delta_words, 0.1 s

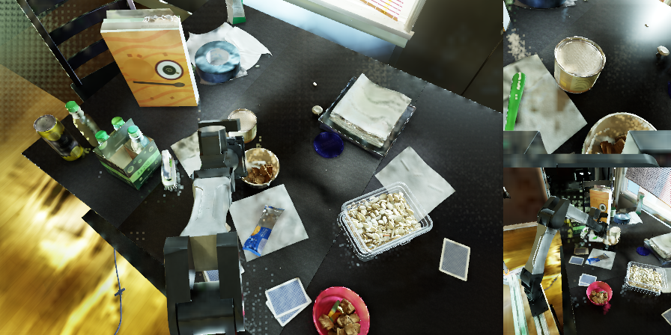R -44 743 425, 22 65 73, 97 -22 -10, 26. Camera 805, -1 87 49, 100 1 0

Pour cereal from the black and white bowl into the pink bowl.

R left 3 up 29 away 2 tipaway 3 tipleft 1 open 1
